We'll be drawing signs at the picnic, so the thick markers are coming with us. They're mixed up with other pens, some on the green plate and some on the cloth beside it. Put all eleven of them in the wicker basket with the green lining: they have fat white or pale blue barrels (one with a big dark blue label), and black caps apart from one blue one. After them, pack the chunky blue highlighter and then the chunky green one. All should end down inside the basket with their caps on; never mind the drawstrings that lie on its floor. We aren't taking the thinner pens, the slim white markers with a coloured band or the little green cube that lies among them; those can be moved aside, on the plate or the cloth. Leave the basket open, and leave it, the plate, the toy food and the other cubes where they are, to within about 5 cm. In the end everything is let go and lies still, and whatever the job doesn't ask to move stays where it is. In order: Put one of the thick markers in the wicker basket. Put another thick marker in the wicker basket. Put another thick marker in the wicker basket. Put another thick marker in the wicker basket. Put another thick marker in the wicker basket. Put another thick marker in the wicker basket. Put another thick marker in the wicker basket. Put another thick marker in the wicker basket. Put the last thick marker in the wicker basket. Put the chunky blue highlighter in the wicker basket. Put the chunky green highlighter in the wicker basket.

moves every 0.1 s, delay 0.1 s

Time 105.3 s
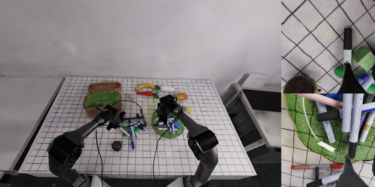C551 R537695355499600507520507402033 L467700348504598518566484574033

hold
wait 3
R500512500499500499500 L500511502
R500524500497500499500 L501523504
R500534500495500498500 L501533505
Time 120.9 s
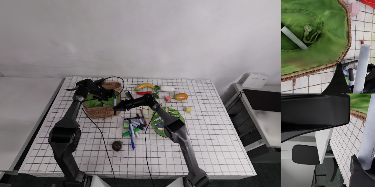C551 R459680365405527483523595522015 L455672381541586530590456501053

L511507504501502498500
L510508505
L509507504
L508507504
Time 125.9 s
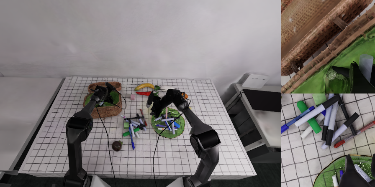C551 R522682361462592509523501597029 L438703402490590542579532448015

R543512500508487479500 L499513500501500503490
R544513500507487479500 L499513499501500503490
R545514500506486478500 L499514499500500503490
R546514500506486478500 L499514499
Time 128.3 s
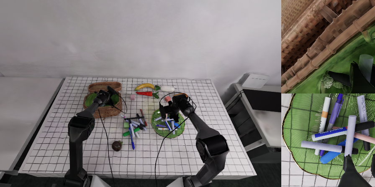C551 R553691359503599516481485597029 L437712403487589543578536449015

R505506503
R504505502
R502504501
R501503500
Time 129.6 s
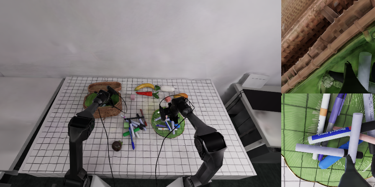C551 R555700361505599516481485597029 L437711402486590542579536449031

R501526506 L507452490498490492500
R500520506 L510453489498489491500
R500516505 L516458485498488491500
R501513504 L520463481499487491500
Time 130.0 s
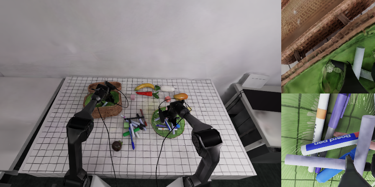C551 R555709363505598517481485597029 L439698400487591539585530457031

R501508502 L525467477500486491500
R500504501 L527469476500485491500
L529472474501485492500
L529476473501485493500
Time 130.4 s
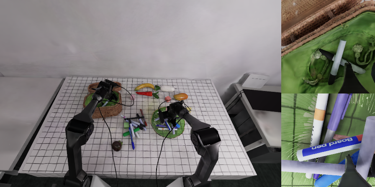C551 R555712363505598517481484597029 L446689394489593536593523470031

L529480472502485493500
L528485471501485494500
L527489470501486495500
L527492470502486495500
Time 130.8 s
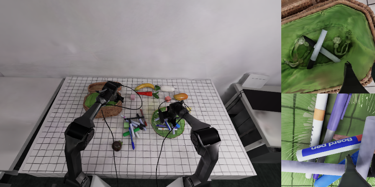C551 R555712363505598517481484597029 L457683385490593536598516486031

R500500500500500500478 L528495470502486496500
R500500500500500500478 L528496471502485496500
R500500500500500500491 L528498472503486496500
R500500500500500500493 L527500472503486496500
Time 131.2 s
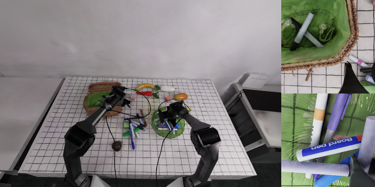C551 R555712363505598517481484597015 L468683375489592537599511500031

R500490500500500500493 L526502472502486497500
R500481500500500500493 L527504473502487497500
R498467500 L525505474502488498500
R495455501 L523507476502488498500
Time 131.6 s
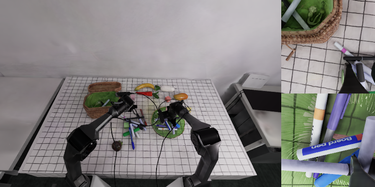C551 R555711363506598517481485597015 L478685366488592538599508514031

R495459501 L515505482502491499500
R491463500 L510505487501493500500
R488468499 L506505491500495501500
R487470499 L504505493500496501500
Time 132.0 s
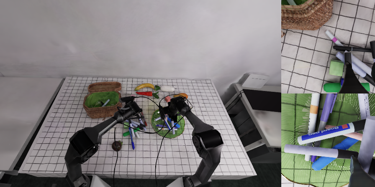C551 R555700365507598517482484597015 L485687360487591539597504523031

R491478499 L504507493499496502500
R494485498 L504508493499497502500
R496490498 L504509494499497502500
R497491498 L503508494499497502500
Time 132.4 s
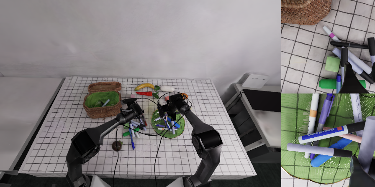C551 R552696365507598517481485597015 L487688358486591539597504526031

R497491499 L501507496499498502500
R497491499 L500507497498498503500
R497492499 L500508497498498503500
R497495499 L500507497499498503500
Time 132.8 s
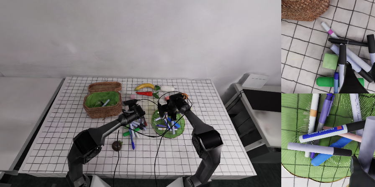C551 R552695365507598517481484597015 L489690357485591538596504527031

R498498499 L502506497
L502505498499499502500
L501506498
L499504499
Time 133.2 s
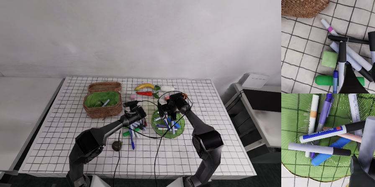C551 R552694365506598517481484597015 L490692356484591537596506528031

L499502500
hold
hold
hold
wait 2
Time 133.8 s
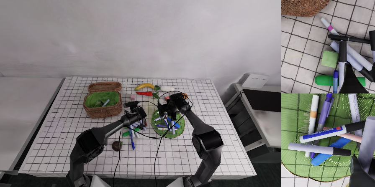C551 R552694365506598517481484597015 L490693356483591537596506528031

hold
hold
hold
L496510504499499502500
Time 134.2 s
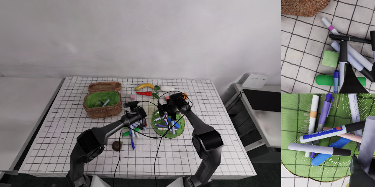C551 R552694365506598517481484597015 L490693356482591536596507529031

L493521507498499504500
L490531511496498505500
L488535512496498506500
L488534514497499504500
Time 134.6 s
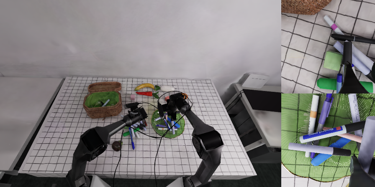C551 R552694365506598517481484597015 L488700357477592533595513529031

L490531514
L492524512
L493519509
L495512505
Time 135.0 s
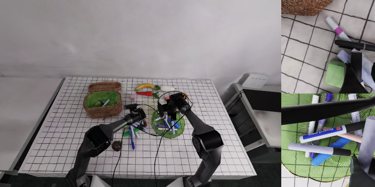C551 R552694365506598517481484597015 L485709361474591531594516530031

L497506503
L498503502
L498503501
L498503501
